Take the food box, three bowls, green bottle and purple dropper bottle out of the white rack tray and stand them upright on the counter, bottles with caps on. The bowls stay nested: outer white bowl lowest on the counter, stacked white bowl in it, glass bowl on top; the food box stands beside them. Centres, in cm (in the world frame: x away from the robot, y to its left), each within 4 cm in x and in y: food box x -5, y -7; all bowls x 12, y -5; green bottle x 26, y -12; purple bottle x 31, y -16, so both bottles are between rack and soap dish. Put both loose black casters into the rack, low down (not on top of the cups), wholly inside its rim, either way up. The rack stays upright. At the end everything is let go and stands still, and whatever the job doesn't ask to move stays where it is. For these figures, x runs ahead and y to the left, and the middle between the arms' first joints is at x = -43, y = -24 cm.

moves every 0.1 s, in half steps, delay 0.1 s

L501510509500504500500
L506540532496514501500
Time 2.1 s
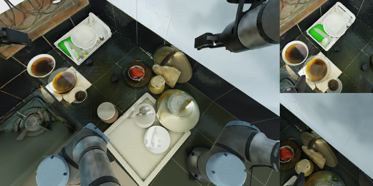C569 R556591322500588548600499500088 L406584319497586552600501503087

L520588564491528501500
L546648599487546502500
L582708624482562502500
L575678600484552503500
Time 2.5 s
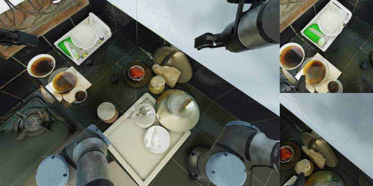C569 R556591322500588548600499500088 L408593326502587549600502493087

L614718599482562504500
L653748583481568506500
L631704561485556506500
L665732543483564505500
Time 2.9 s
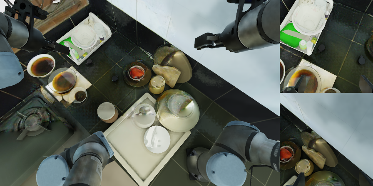C569 R556591322500588548600499500088 L420619339512591540595502468087

L626670521488546504500
L650692501487552506500
L659698481487554506500
L628658479490544505500
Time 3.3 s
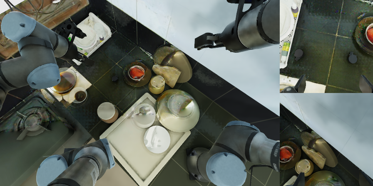C569 R556591322500588548600499500088 L438643343519593532585501447087

L624648467490542505500
L596614468492532504500
L568580475494522504500
L543550481497514503500
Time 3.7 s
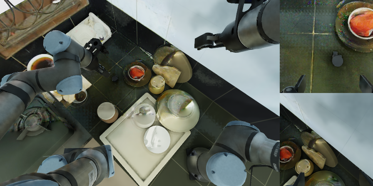C569 R556591322500588548600499500088 L453661340522595524574500433087

L523528489497508501500
L511514493
L505508498
L503504499
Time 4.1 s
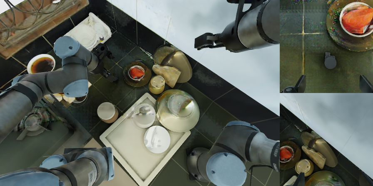C569 R556591322500588548600499500088 L456666338522595522571500430087

hold
hold
hold
L504512501500500500460
L505524504500500500460
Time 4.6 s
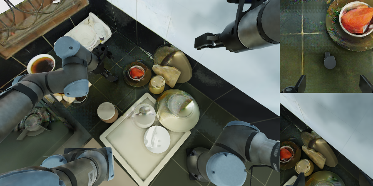C569 R556591322500588548600499500088 L457666338522595522571500430087

L506534506500500500460
L506542506
L506546508500500500472
L506548508500500500486
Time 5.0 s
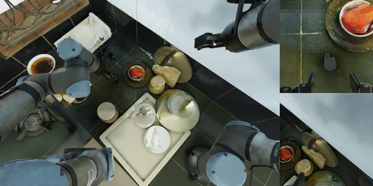C569 R556591322500588548600499500088 L457670339522595522571500429054

L506548508
L504544508
L506544508
L507544509
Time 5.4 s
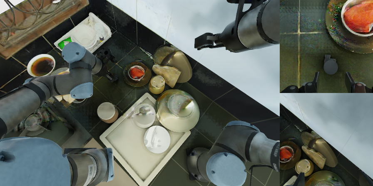C569 R556591322500588548600499500088 L458675340522595522571500429046

L507544509
L509546510
L509546510
L509548510
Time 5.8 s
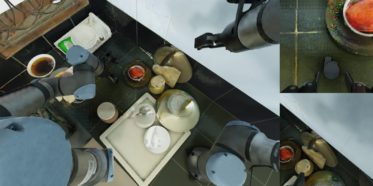C569 R556591322500588548600499500088 L459680341522595522571500429046

L509548510
L509548510
L508538507
L506530506
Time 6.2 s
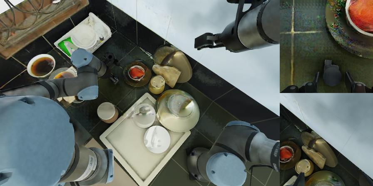C569 R556591322500588548600499500088 L460685342522595522571500429046

L505522504
L503516503500500500460
L502510501500500500460
L500508500500500500460
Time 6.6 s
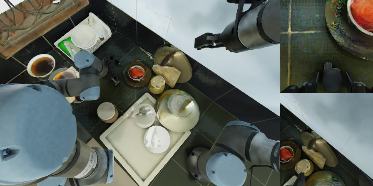C569 R556591322500588548600499500088 L461689343522595522571500429046

L500504500
L500502500500500500467
L500502500499500502470
L493474491499500502470
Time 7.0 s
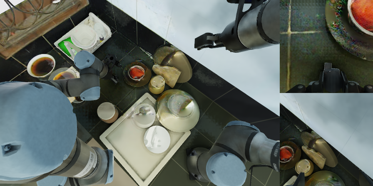C569 R556591322500588548600499500088 L461690343522595522571500429030

L486444485499500502470
L489402509504512508490
L492366535508522513490
L498340561510534520490
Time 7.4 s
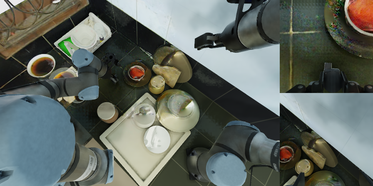C569 R556591322500588548600499500088 L460684342522595522570501428030

L501370553509530518490
L504362561510534520490
L504356567512536521490
L505340576513540524490
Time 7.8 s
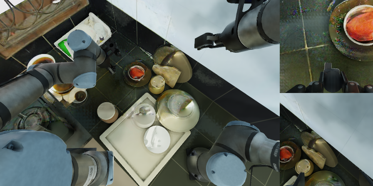C569 R556591322500588548600499500088 L460668349517596523559508420030

L504372561511532518490
L504382556509530518490
L504392550507528515490
L504408544507524515490
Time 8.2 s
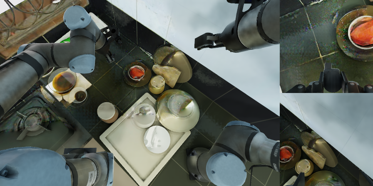C569 R556591322500588548600499500088 L461653357513596525547516413030

L502420537506520513490
L502444526506514508490
L501464515502508505490
L499480508
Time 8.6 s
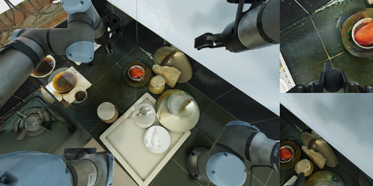C569 R556591322500588548600499500088 L462642362510596526537521409030

L499488504
L499494502
L499496502
hold
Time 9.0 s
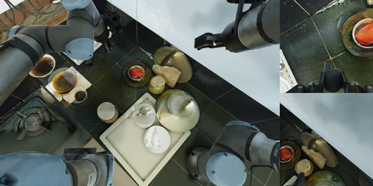C569 R556591322500588548600499500088 L462640363510596526536521409030

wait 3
L472502524
L400508582
L289522651
L301522640
L205538673
L265532628
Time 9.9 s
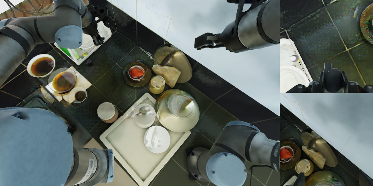C569 R556591322500588548600499500088 L444642376509596526535521409030

L320526590
L257540596
L309532569
L245546574
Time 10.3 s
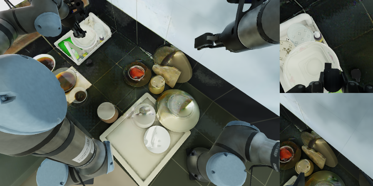C569 R556591322500588548600499500088 L417646390509596526536521409030

L302536552
L314536541
L373524526
L417516513
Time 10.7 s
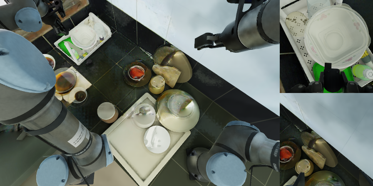C569 R556591322500588548600499500088 L394650397509596526536521409030

L453510507
L476504502
L489502500
L496502501
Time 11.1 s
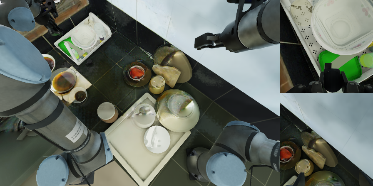C569 R556591322500588548600499500088 L384652399509596526536521409030

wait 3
L499512504
L500522506
L501532509
L502540511
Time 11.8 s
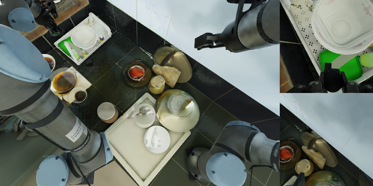C569 R556591322500588548600499500088 L384653399509596526536521409030

L505546510
L506548513
L506550513
L506550513
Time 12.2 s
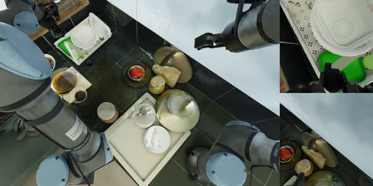C569 R556591322500588548600499500088 L384658401509596526536522409030

L506540508
L506540508
L506540508
L505544510
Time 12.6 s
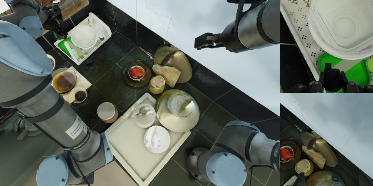C569 R556591322500588548600499500088 L385663402510596526536522409030

L507546511
L506548513
L506548513
L506550513
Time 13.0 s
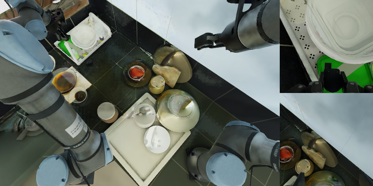C569 R556591322500588548600499500088 L385668404510596526536522409030

L507550511
L506540508
L504530506
L503522503
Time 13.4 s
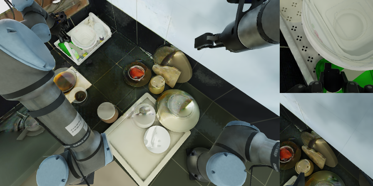C569 R556591322500588548600499500088 L386674405510596526536522409030

L501516503
L502512501
L502508501500500500516
L502506501500500500516
